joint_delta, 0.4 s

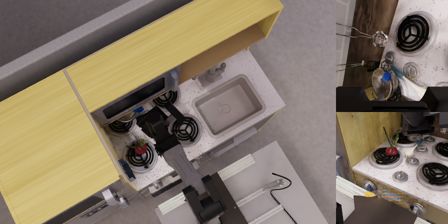R joints 0 101 61 -3 4 72, 464 25 95, 72 -8 -69, -68 -30 -67, 37. Camera 102 117 1647, 21 -12 -97, -50 -87 0

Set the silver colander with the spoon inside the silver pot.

R499496499494491498499
